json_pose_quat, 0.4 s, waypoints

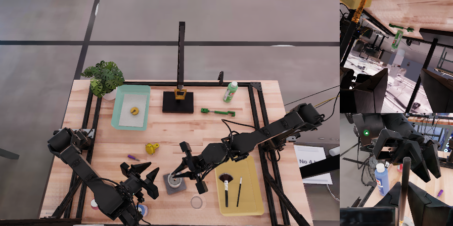R -184 3 272, -33 86 -39, 94 35 0, 6. L -149 87 229, 68 -65 -34, 54 76 -36, 40. Camera -296 12 1025, 43 2 -90, 1 -100 -1
{"right": {"position": [-0.184, 0.003, 0.272], "rotation": [0.455, -0.475, -0.685, -0.313], "gripper": 0.006}, "left": {"position": [-0.149, 0.087, 0.229], "rotation": [0.481, 0.146, 0.806, -0.313], "gripper": 0.040}}

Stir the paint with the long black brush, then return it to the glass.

{"right": {"position": [-0.177, 0.004, 0.293], "rotation": [0.456, -0.473, -0.686, -0.313], "gripper": 0.000}}
